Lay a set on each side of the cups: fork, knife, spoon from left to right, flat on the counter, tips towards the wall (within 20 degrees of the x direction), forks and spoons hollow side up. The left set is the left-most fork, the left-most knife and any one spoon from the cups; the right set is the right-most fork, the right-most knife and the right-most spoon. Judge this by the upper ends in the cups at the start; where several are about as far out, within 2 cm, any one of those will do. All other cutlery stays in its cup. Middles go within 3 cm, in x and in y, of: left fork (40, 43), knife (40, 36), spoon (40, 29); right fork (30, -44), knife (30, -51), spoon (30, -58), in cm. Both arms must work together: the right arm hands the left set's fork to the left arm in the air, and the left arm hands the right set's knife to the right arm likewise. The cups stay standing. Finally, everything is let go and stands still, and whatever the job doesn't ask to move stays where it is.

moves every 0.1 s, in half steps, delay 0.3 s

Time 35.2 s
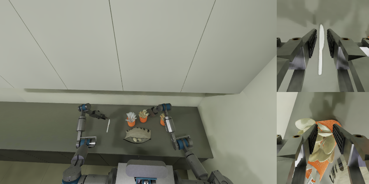C547 R521788426476589538551545427030e569731323 L401803424540589522591458501021e381737331

R511478491506500502500
R511480489506500502500
R508486494
R508488494502500502500
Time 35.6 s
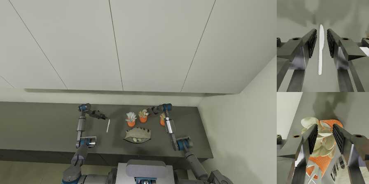C547 R521784426475588541551548428030e569733322 L401803424540589522591458501021e381737331

R510480491504500502500
R511478491506500502500e520518495
R511478491506500502500e522518495
R510486493
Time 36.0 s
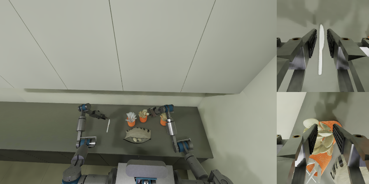C547 R524780425474586544550550430030e570737320 L401803424540589522591458501021e381737331

R508486492504500500500
R511482489506500502500
R513480487506500502500
R513482487506500502500
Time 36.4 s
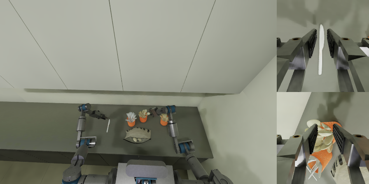C547 R526776423473584547550554432030e573740319 L401803424540589522591458501021e381737331

R507488490
R509488489504500502500e520512497
R511482487506500502500e524514495
R513482487506500502500
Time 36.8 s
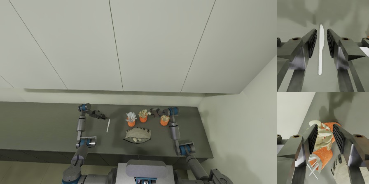C547 R528772421473582551549557434030e575744317 L401803424540589522591458501021e381737331

R513480487506500502500
R510486491
R509488489502500500500
R511482487504500502500
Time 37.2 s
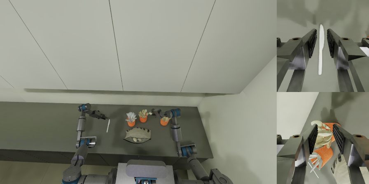C547 R530768418472579554549561437030e578747316 L401803424540589522591458501021e381737331

R513480485
R513482485504500502500
R511480485
R511484487
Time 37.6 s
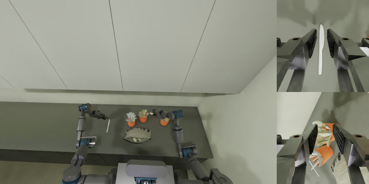C547 R533764416471577556548563439030e580748314 L401803424540589522591458501021e381737331

R511484489504500500500
R513482487
R513482485504500502500
R513480485
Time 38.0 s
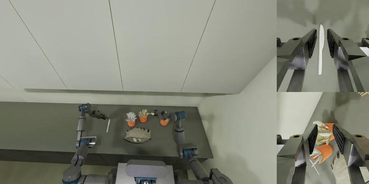C547 R535760413470576558548564440030e581749314 L401803424540589522591458501021e381737331

R513480485504500502500
R511482487
R511484487502500500500
R511480487504500500500
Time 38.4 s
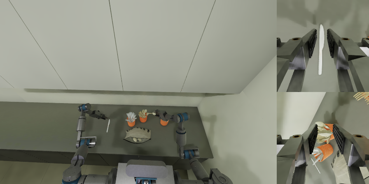C547 R538756410470574560547567442030e582751313 L401803424540589522591458501021e381737331

R513480485
R513482485504500502500
R513480487
R511484487504500502500
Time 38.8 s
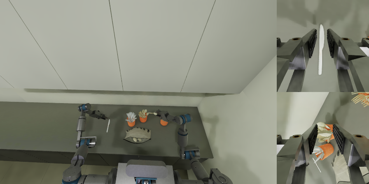C547 R540752407470572562547568444030e584751312 L401803424540589522591458501021e381737331

R506490494
hold
hold
hold
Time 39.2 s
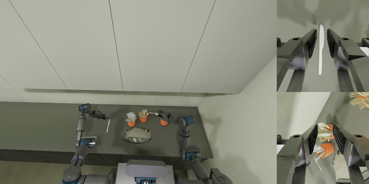C547 R543748404469570564546570446030e585752312 L401803424540589522591458501021e381737331

R496500500500496498500e500498502
R482498499502490496500e500498502
R464496498508482494500e498500502
R448494497511472489500e496500500
R434494494513466487500e494498502
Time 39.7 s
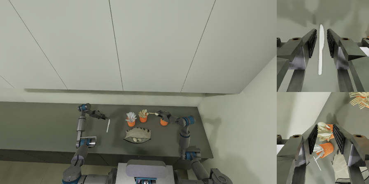C547 R542748404468570563548570447030e585752312 L401803424540589522591458501021e381737331

R419494489517460485500e494498502
R407492484519454483500e494498502
R397492478523448483500e492496504
R392490470525446482500e494498502
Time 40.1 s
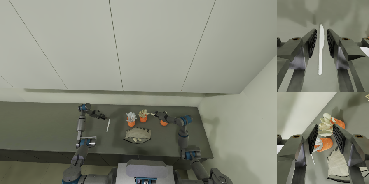C547 R530748403460568562564569465030e585752312 L401803424540589522591458501021e381737331

R388492463527444484500e492498502
R383492457529442484500e492498500
R385494449531442486500e492498502
R390494444531444488500e494500500
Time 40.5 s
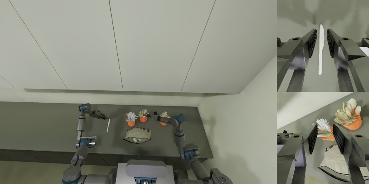C547 R508746398446564555579561507030e583751312 L401803424540589522591458501021e381737331

R396496442531446490500e494498502
R402496440532448492500e494498502
R406496436532450494500e494498500
R414498437530454496500e494500500
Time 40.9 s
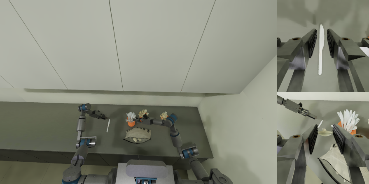C547 R484744387431558542571545554030e582751313 L401803424540589522591458501021e381737331

R424498440528458498500e496500500
R433498444526462500500e498500500
R443498449524468503500e498500500
R451498455522472503500e498500500
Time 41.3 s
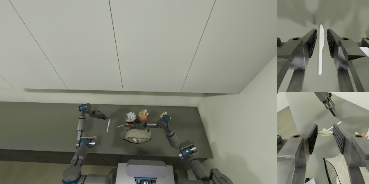C547 R465744374420553528546525585030e580750313 L401803424540589522591458501021e381737331

R460498462518478501500e496498502
R470500470512482501500e496498502
R479500479510486501500e498498502
R487500489506494502500e500500500
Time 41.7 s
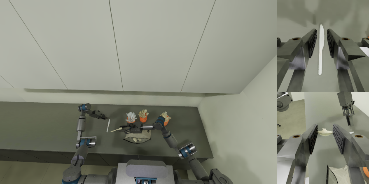C547 R453743363414548518525509596030e580750314 L401803424540589522591458501021e381737331

R496500496e500500500
hold
hold
hold
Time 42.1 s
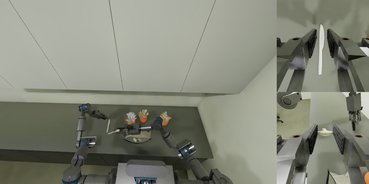C547 R449743360412546514517503598030e579750314 L401803424540589522591458501021e381737331

hold
L504494498502504498500e498498500
L513482491506512496500e492500496
L523466481511524491500e483504491
L534450468517536489500e477506485
L543434455521546487500e471508480
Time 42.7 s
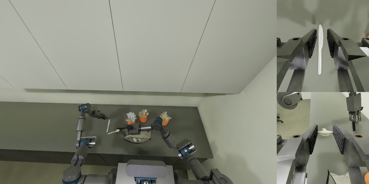C547 R449743360412546514517502599030e579750314 L402801424542588522590457499021e380737330

L549422441527556486500e466508476
L550414425535562486500e464512470
L549412407539566486500e464514466
L546412391541570486500e462508468
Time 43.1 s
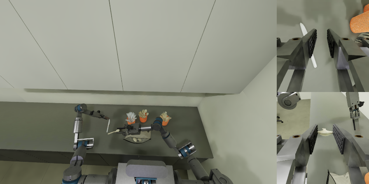C547 R449743360412546514517502599030e579750314 L410789416556581519581453465021e375739327

L539420383541572488500e464504470
L531428376541570489500e464502470
L523438376540566492500e468502472
L515450383536560494500e472500476
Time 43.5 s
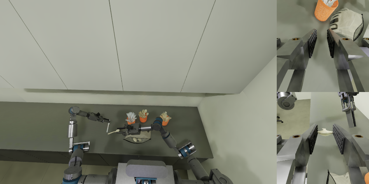C547 R449743360412546514517502599030e579750314 L420770396571569508544464418021e367741320

L510462401528550494500e477500479
L503476424520538495500e483498485
L501488454512522497500e489500491
L501496482504508500500e496500496
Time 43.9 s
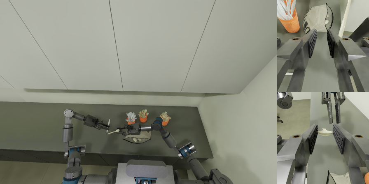C547 R449743360412546514517502599030e579750314 L425757371576565492498490401021e361741315

hold
hold
hold
hold
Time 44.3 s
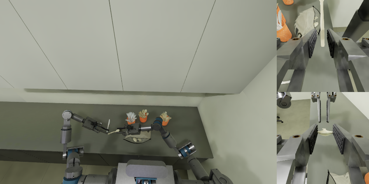C547 R449743360412546514517502599030e579750314 L426755362575564486484497401021e359741313

L504504500500500500505
L508508500500500500505
L508510500
L508508498
L508506498
L508506500
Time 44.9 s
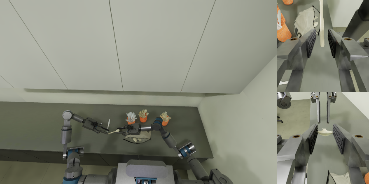C547 R449743360412546514517502599030e579750314 L426756362575564486484497401024e359742313

L506506500
L506506500
L506506500500498500495
L504504500500498500495
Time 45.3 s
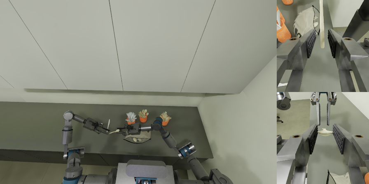C547 R449743360412546514517502599030e579750314 L427757362575564486484498401024e360743312

L504504498
L504502498
L504502500
L504504500
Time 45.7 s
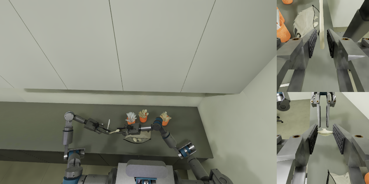C547 R449743360412546514517502599030e579750314 L429758362575564486484497401020e360744311

L504504500
L504504500
L504502500
L504502500
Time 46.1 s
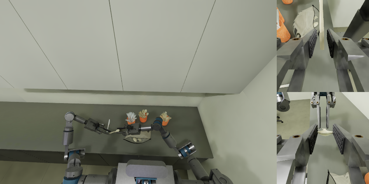C547 R449743360412546514517502599030e579750314 L429759361575564487485498401020e361744311

L504504500
L504504500
hold
L502502500500500500493
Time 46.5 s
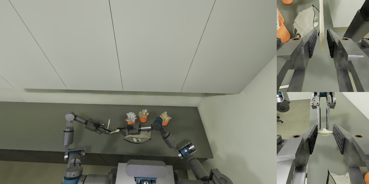C547 R449743360412546514517502599030e579750314 L430759361576564487485498401020e361745311

L500500500500500500493
L500500500500500500489
L500500500500500500491
L500500500500500500494
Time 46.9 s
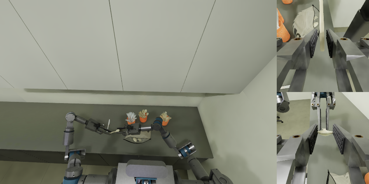C547 R449743360412546514517502599030e579750314 L430760361576564487485498401016e361745311

L500500500500500500495
L500500500500500498495
L500500500500500500495
hold
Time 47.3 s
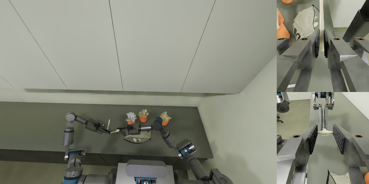C547 R449743360412546514517502599030e579750314 L430760361576564487485497401007e361745311

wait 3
R500498500500500500525
R500498500500500500525
R500500500500500500519
R500500500500500500505
hold
hold
